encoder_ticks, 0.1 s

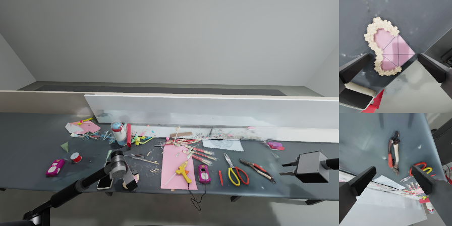R joints 96 -54 -51 -94 53 112 116, 434 -630 128, 31 29 -91, -68 73 0, 60. L joints -101 -75 150 -118 -18 110 -13, 409 226 21, 1 1 -100, -80 -61 -1, 82. Torso joints 551. Base. Camera 139 1 770, 77 0 -63, 0 -100 0
3141,1438,1467,974,2656,3322,3372,60,895,1190,3757,710,1847,3297,1898,82,551,0,0,2048

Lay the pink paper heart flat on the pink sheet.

3144,1442,1468,970,2659,3329,3376,60,902,1183,3749,710,1852,3300,1903,82,551,0,0,2048
